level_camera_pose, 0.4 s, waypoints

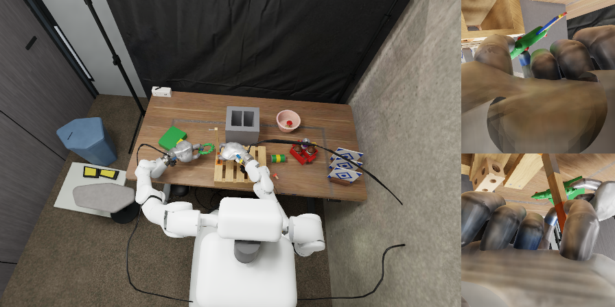R -59 1188 643, -71 70 2, -7 -4 -100, 11, tips -44 -159 215, -46 -192 218, -19 -163 136, 2 -167 131, 22 -172 125. L -169 1261 693, 72 67 19, 30 -54 79, 10, tips -37 152 211, -41 188 216, -11 152 137, 10 155 132, 31 158 127. Camera 1379, 0 88 48, 100 -1 0
R485797411429570502493496400011t500500500i500500500m500500500r500500500l500500500 L458815423572567519530446579010t500500500i500500500m500500500r500500500l500500500

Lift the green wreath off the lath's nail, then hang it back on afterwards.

R485798411428570502493496400000t500501500 L458815423572567519530446579000i500499500
